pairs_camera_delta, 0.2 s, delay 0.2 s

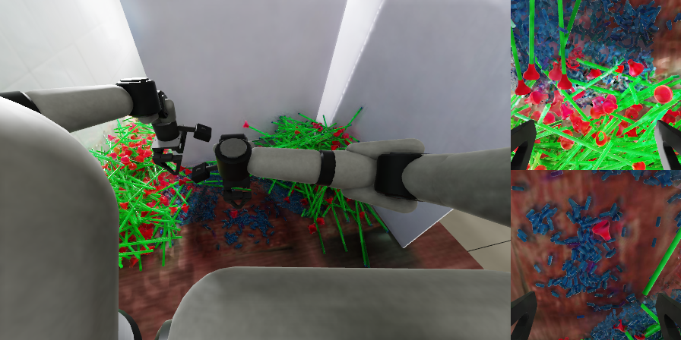R -50 64 586, -1 70 72, -11 -71 69, 89. L -224 -27 597, -1 71 71, 12 70 -70, 89. Base. Camera 594, 0 -70 -72

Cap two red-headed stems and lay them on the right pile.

R: position x=+0 y=+0 z=+0 | L: position x=+0 y=+0 z=+0 grip=-1 | base forward=+18 left=+5 turn_left=-0.3
